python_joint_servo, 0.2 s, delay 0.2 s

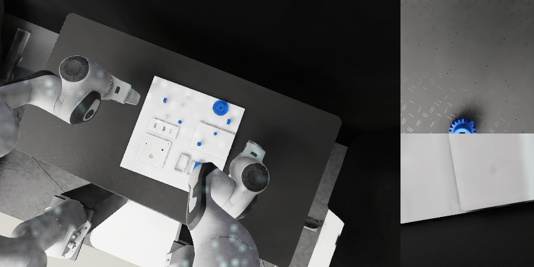R joints 13 15 -15 -151 15 166 -51, 420 -287 60, 0 0 -100, 99 -17 0, 75. L joints 5 21 -8 -134 7 156 36, 513 223 78, 1 0 -100, 1 -100 0, 38. Camera 448 -132 910, 4 2 -100, 35 -94 0
right.servo_j([0.234, 0.265, -0.266, -2.636, 0.269, 2.890, -0.896])
right.gripper.move(0.075)
left.servo_j([0.086, 0.368, -0.132, -2.345, 0.129, 2.717, 0.626])
left.gripper.move(0.038)

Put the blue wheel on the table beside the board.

right.servo_j([0.381, 0.255, -0.343, -2.523, 0.238, 2.748, -0.393])
right.gripper.move(0.076)
left.servo_j([0.112, 0.312, -0.150, -2.401, 0.107, 2.703, 0.659])
